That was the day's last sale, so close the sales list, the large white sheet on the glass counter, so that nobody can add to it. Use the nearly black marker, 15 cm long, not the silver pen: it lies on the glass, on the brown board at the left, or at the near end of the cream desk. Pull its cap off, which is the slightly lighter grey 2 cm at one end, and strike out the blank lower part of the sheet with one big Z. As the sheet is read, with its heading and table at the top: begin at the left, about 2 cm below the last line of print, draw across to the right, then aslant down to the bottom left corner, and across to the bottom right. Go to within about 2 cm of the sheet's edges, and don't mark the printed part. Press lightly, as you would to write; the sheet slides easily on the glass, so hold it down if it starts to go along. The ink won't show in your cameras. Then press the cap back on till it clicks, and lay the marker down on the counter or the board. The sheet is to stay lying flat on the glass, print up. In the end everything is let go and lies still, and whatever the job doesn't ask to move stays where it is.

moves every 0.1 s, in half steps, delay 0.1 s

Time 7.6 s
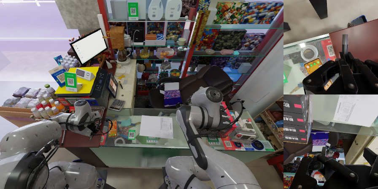C548 R569674371498588547400502493088e562628223 L403734352496599489402499521014e402603260

R448554522491450501493 L666432517510394497490
R417584535489422506485 L662452538508394497490
R396606549488400508491 L661470555504394495490
R380622557492388514483 L661496576500392494490
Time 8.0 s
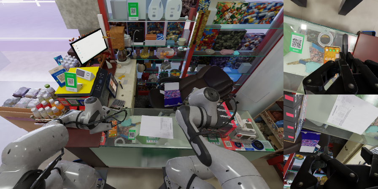C548 R560684374484591540407501462071e573623230 L432724354504600495406502465014e405604257

R376630562496382516491 L662518596499392493490
R378632563503382519483 L664536612497392492490
R381630564509382521491 L668546618493392491490
R386622568516388524484 L671550621492392488490
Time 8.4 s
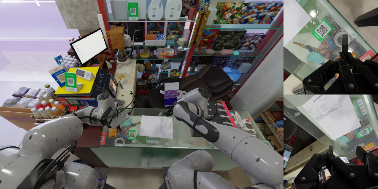C548 R539703379456587520446492416052e590614254 L455725364510600498436505424014e411602270

R394612569520398525492 L672548624491392485490
R430580562517428516493 L622538597492422488490
R432568557519444512500 L612534591492428488490
R424558549519452512500 L608530591494428489490
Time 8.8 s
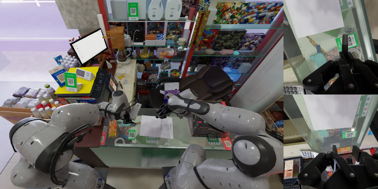C548 R525717384440580504485493401044e596610281 L475730375515599498469503405014e416603288

R415548539515466510495 L596522582497436492490
R414540530510478506495 L584518571499448493490
R435524523508488501500 L554514552500466496490
R453514520506494500500 L530508538503478497490
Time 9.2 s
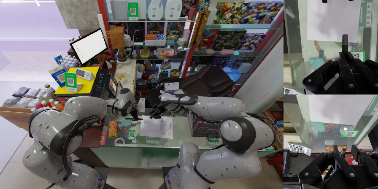C548 R512725387436577497502498400039e593610298 L487733383519598499496499400014e420606300

R479506520506498500500 L514504529504486500490
R494502519 L507500525506490500490
R503500519 L505498524506492500490
R504498517 L504500521506492500490
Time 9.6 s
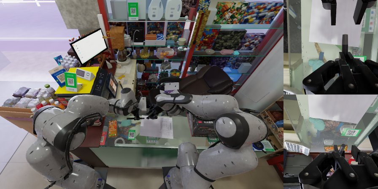C548 R508726387436577497504499400039e591610302 L489734385520598499502499400014e421607303

R502498516 L503500519504494500490
R501498513 L504502512
R499498508 L501502507
R498500504
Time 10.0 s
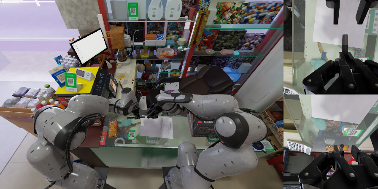C548 R508726389435576498504500400039e591610302 L490734387520598501504501400014e421607304

hold
hold
hold
hold
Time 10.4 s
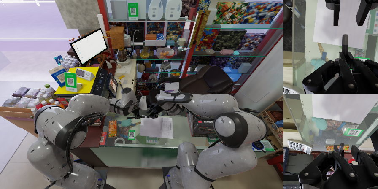C548 R508726389436576498504501400039e590610303 L490734387520598502504501400014e421607305

hold
hold
hold
hold
hold
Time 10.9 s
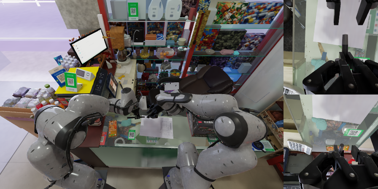C548 R508726389436577498504501400039e590610303 L490734388520598502505501400014e421607305

R489510500
R477520497
R458536496500500500494
R442548494501498498494
R445548493501498498494
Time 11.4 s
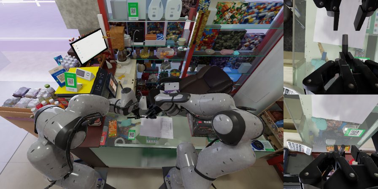C548 R505729389435576499503501400035e589610306 L490734388520598502505501400014e421607305

R451542493
R471524497
R487512501
R494502504
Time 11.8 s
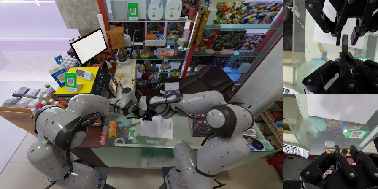C548 R498736388437578498504501400032e586612313 L490734388520598502505501400014e421607305

R498498504
R497496503
R494496500
R494496498498500504467
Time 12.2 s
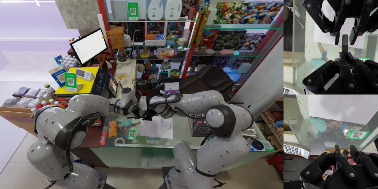C548 R498736389437578499504501400032e586612314 L490734388520598502505501400014e421607305

R494496498498500504467
R496496498499500502470 L499500497500500500516
R498498499499500502481 L499500497500500500516
R498498499499498502486 L499500497500500500516
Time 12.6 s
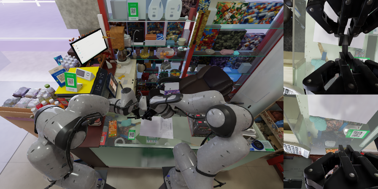C548 R498735389436577498504501400014e587612314 L490734388520598502505501400018e421607305

R498498499500498500486 L499500497500500500508
R501500498500500500486
hold
hold
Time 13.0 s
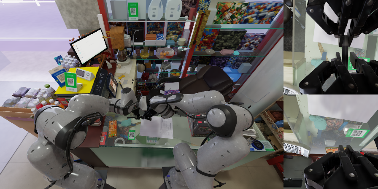C548 R497735389436576498504501400014e587613314 L490734388520598502505501400030e421607304

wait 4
L501500498501500487500
L504502500502500475500
L506504500504500454500
L504506502503500445500
L498506504504498452500
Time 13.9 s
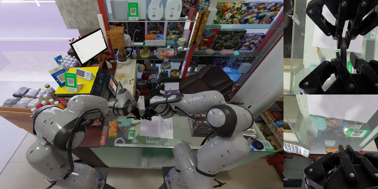C548 R497735389436576498504501400014e587613314 L492734386538593500504499400030e419607304

L500504506507498447500
L505502509508498438500
L510502506508498432500
L510504506506500431500
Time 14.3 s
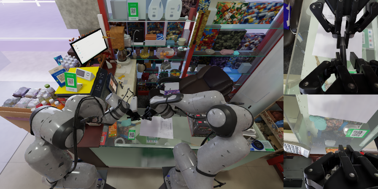C548 R498735389436576498504501400014e587613314 L492734386560580503505500400030e417607305

L511506511505500450500
L512506513502500468500
L514504512500500483500
L517500511500500489500
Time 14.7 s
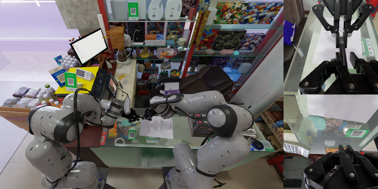C548 R497735388436576498504501400014e587613314 L491735386577564504505501400030e414608308

L517498511499498491500
L516500513499498493500
L513502512
L508504512
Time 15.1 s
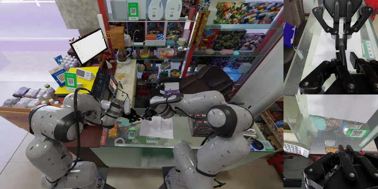C548 R497735388436576498504501400014e587613314 L492734386578562504505501400030e414608309

L505504509
L502502505
L499500502500500500470
L497498501500500500470
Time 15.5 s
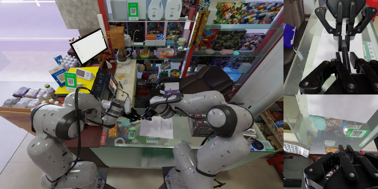C548 R498735388436577498504501400014e587613314 L493735388579561504505500400027e414609311

L496496498502500501473
L496496498502500501484
L496498498502500501485
L496498498500500500485
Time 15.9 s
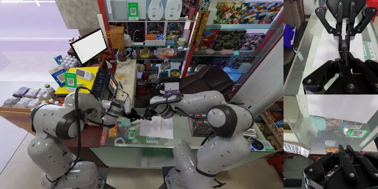C548 R498735389436577498504501400014e587613314 L493735388579561504505500400015e414609311

L496498498500500500485
L496498498
L496498498
L496498498
L496498498
L496498498
L496498498
L496498498
L496498498
L496498498
L496498498
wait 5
R506502502 L496500500
R509504504 L491502501501498503490
R520508508500502496490 L480506503
R530512510500502494490 L470510505501496507490
R545516516501504492490 L454514507503494508490
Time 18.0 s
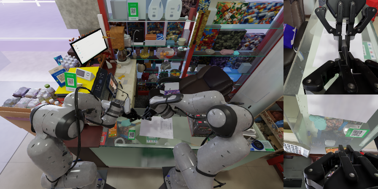C548 R497735388436577498504501400014e587612314 L493735387579561504505500400015e414609311

R558522521504506491490 L439520512503494510490
R574526526505506489490 L426522513504492512490
R573522523505504489490 L433520512506496513490
R570518518504488491490 L464518505516512513490
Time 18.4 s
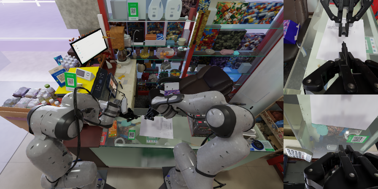C548 R506739391440580501500501400014e587612313 L483736390577563509510502400015e413608310

R575514513504474491490 L487520501527526513490
R599518510500444494490 L520520504547550517490
R620518514498420495490 L546522508563566519490
R639520520495396502490 L572522519579582519490
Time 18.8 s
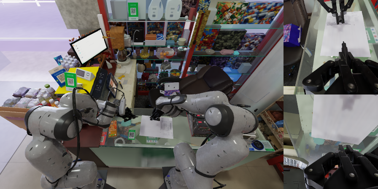C548 R519743390447584492516501401014e587612313 L481736390576565508495518402015e412608309

R644522524490382509490 L593524525586592517490
R637526525483378521490 L602530531588598516490
R630536525475378531490 L605534534589600515490
R606548526472394536490 L605538538590600513490
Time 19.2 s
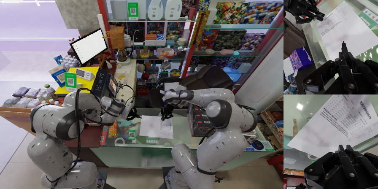C548 R548747390468584456573492432014e596623323 L492736391572569503447557437015e415610312

R586558526472410538490 L607538539589600510490
R549566524478438534490 L609536540588602507490
R521570522482458527490 L611534541587604505490
R497568518489476521490 L610534542585604502490
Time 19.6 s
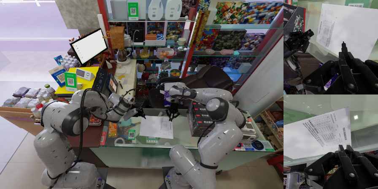C548 R561754391479576439592494461014e603637334 L502737394569572498428569493015e418613318

R488564514492486519490e521590543 L612534543584604502490
R484558513496490516490e521578532 L613534541582604499490
R485556511497494514490 L615534542581606496490
R483548510497496514490 L617534541580606494490
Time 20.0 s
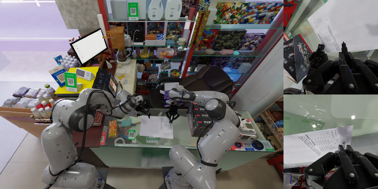C548 R562764392481574436595496468014e606647339 L514738397565576492442556559015e421618325

R480542511497498512490 L617532541579606491490
R480544511500498511490 L615536540575602490490
R480548511500498511490e516554515 L613538540569600489490
R480548511500498511490e516554515 L598552535556580490490
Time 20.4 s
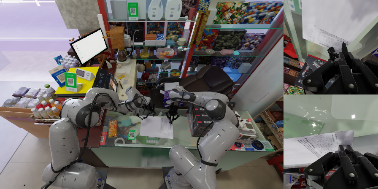C548 R563765392481573435595496468014e607649340 L526740401560579488488524596015e425625332

R480548511500498511490 L585564530542564491490
R480548511502500512490 L565576522525540491490
R480548511503500510490 L551582518512522492490
R480546511503500510490 L541574517505510493490
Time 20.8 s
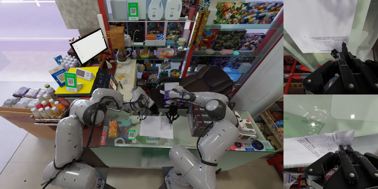C548 R563765392481573434595497469014e607650340 L534746403558580486520503598015e428632337

R480546511503500510490 L537562515504502495490
R480546511503500510490e517552511 L535544514
R480546511503500510490e517552511 L534530512
R480548511503502510490 L535520510
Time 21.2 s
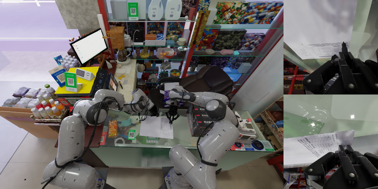C548 R563765392482573434595497470014e607651340 L534752404558580485523502597015e429637341

R481546510501502509490 L532518511
R481546510501502509490 L529518508
R481546510501502509490 L519516506
R481546510501502509490 L509512504
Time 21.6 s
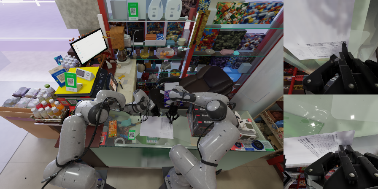C548 R563765392482573434595497470014e608651340 L538754405559579486523500597015e430640342

R481546510501502509490 L503504503
R481546510501502509490
R481546510501502509490 L498494499
R481546510501502509490 L497492497
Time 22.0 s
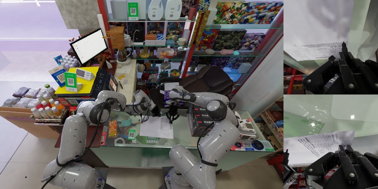C548 R563765392482573434595497470014e608651340 L539755406560579486523500597015e431642343

R481546510501502509490 L495494496
R481546510501502509490 L493496495
R481546510501502509490 L493496495
R481546510501502509490 L493496495
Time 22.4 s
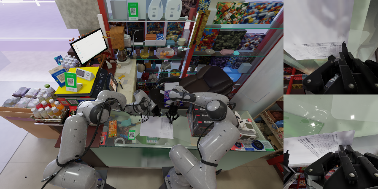C548 R563765392482573435595497470014e608651340 L539755406560579486522500598015e431642343

R481546510501502509490 L493496495
R481546510501502509490 L493496495
R481546510501502509490 L493498495
R481546510501502509490 L493500495
R481546510501502509490 L494500493
R481546510501502509490 L494502493
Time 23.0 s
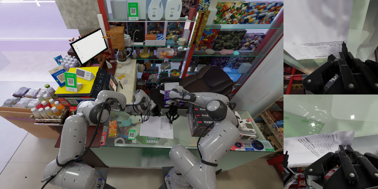C548 R563765392482573435595497470014e608651340 L539754406560579486522500598015e431641343

R481546510501502509490 L495500496
R481546510501502509490 L497500497
R481546510501502509490
R481546510501502509490
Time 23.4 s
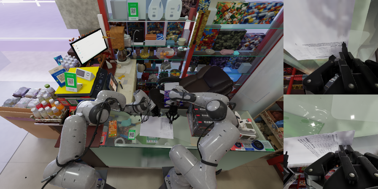C548 R563765392482573435595497470014e608651340 L538754405559579486522501598015e430641343

R481546510501502509490
R481546510501502509490
R481546510501502509490 L500506500
R481546510501502509490 L498516499498502499490
R481546510501502509490 L498526499
R481546510501502509490 L496536500
R481546510501502509490 L498536504
R481546510501502509490 L502532505
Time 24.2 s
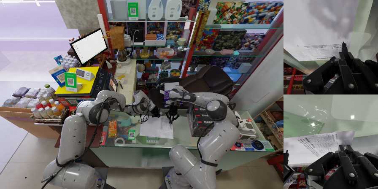C548 R563765392482573435595497470014e608651340 L537756404559579485522502598015e430641343

R481546510501502509490 L505524509
R481546510501502509490 L507520509
R481546510501502509490 L508520512
R481546510501502509490 L508522512
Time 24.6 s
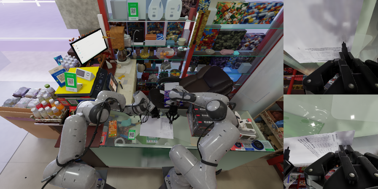C548 R563765392482573435595497470014e608651340 L537758404559580484522503598015e430642344

R481546510501502509490 L509524510
R481546510501502509490 L509526510
R481546510501502509490 L508524501504502495490
R481546510501502509490 L506522491504502495490
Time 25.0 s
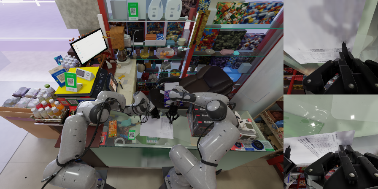C548 R563765392482573435595497470014e608651340 L537759403558580484522504597015e430642344

R481546510501502509490 L505522472504502495490
R481546510501502509490 L502522453504502495490
R481546510501502509490 L498522436
R481546510501502509490 L491522425
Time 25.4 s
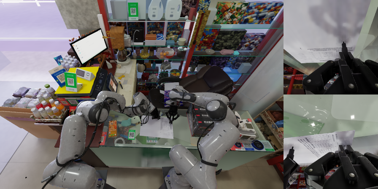C548 R563765392482573435595497470014e608651340 L538759401559579485522503598015e429642344

R481546510501502509490 L487520419
R481546510501502509490 L484520418
R481546510501502509490 L482520417
R481546510501502509490 L481522419
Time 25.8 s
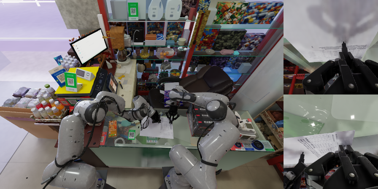C548 R563765392482573435595497470014e608651340 L538759391560578484522502598015e427638342

R481546510501502509490 L480518421
R481546510501502509490 L480518421
R481546510501502509490 L480522421
R481546510501502509490 L480518423
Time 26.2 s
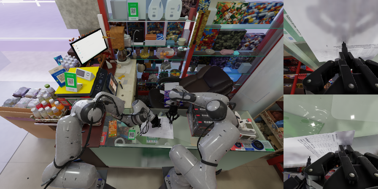C548 R563765392482573435595497470014e608651340 L536759379560578484522502597015e425635340

R481546510501502509490 L480516423
R481546510501502509490 L480514423
R481546510501502509490 L481514425
R481546510501502509490 L482514428
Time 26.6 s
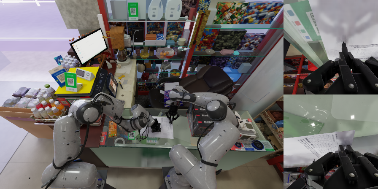C548 R563765392482573435595497470014e608651340 L535759368560578484522503597015e423632339

R481546510501502509490 L483514446
R481546510501502509490 L487514462
R481546510501502509490 L487512484
R481546510501502509490 L488512497
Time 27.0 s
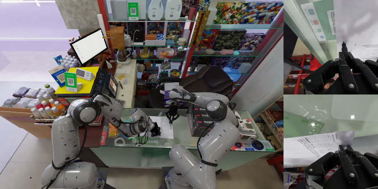C548 R563765392482573435595497470014e608651340 L534759362560578484522503597015e422631338

R481546510501502509490 L487510512
R481546510501502509490 L484510524
R481546510501502509490 L473510539
R481546510501502509490 L463510554
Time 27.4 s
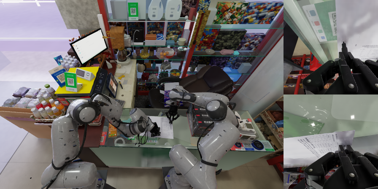C548 R563765392482573435595497470014e608651340 L533759362560578485522503598015e420631338

R481546510501502509490 L457508564
R481546510501502509490 L456508571
R481546510501502509490 L459508574
R481546510501502509490 L461508575503504499490
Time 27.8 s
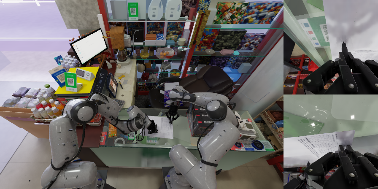C548 R563765392482573435595497470014e608651340 L527759369560579485521503598015e418630338

R481546510501502509490 L464508574503506499490
R481546510501502509490 L465506574504506500490
R481546510501502509490 L465506574505504498490
R481546510501502509490 L465504574505504498490
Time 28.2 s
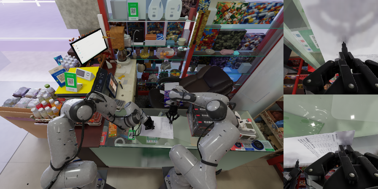C548 R563765392482573435595497470014e608651340 L521759377559579484521503598015e415630339

R481546510501502509490 L466504573503504497490
R481546510501502509490 L465508574503506497490
R481546510501502509490 L467510575503506497490
R481546510501502509490 L469510576503506497490
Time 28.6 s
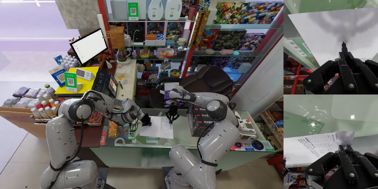C548 R563765392482573435595497470014e608651340 L515759386559579485521503598015e412630339

R481546510501502509490 L472512575504504495490
R481546510501502509490 L474512576504504495490
R481546510501502509490 L474514574504504495490
R481546510501502509490 L476516575502506494490
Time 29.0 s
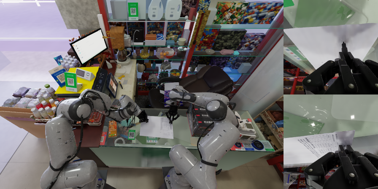C548 R563765392482573435595497470014e608651340 L508759394558580485521503598015e410631340

R481546510501502509490 L477516577502506494490
R481546510501502509490 L479520578503506493490
R481546510501502509490 L481520572503504493490
R481546510501502509490 L486522568503504493490
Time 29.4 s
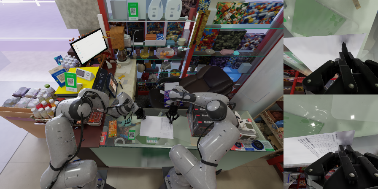C548 R563765392482573435595497470014e608651340 L503759403558580485521503598015e408633341

R481546510501502509490 L495524550503506493490
R481546510501502509490 L502524538502506494490
R481546510501502509490 L509524521502506494490
R481546510501502509490 L511524509504504495490
